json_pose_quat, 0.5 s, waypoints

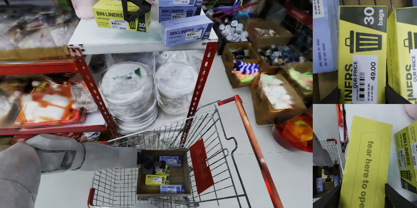R 505 295 89, 5 54 -84, 95 24 22, 52. L 370 186 -750, 13 -39 -91, -97 -24 -3, 44. Base. Head 21 53. Camera 134 79 254, 56 22 -80, 36 -93 -1
{"right": {"position": [0.505, 0.295, 0.089], "rotation": [0.145, -0.564, -0.775, -0.245], "gripper": 0.052}, "left": {"position": [0.370, 0.186, -0.750], "rotation": [0.115, 0.768, -0.606, 0.174], "gripper": 0.044}, "base": [0.000, 0.000, 0.000], "head": [0.369, 0.917]}

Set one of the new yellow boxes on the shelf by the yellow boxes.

{"right": {"position": [0.453, 0.223, 0.091], "rotation": [0.105, -0.544, -0.779, -0.294], "gripper": 0.029}, "left": {"position": [0.362, 0.185, -0.648], "rotation": [0.125, 0.766, -0.607, 0.170], "gripper": 0.028}, "base": [0.000, 0.000, 0.001]}
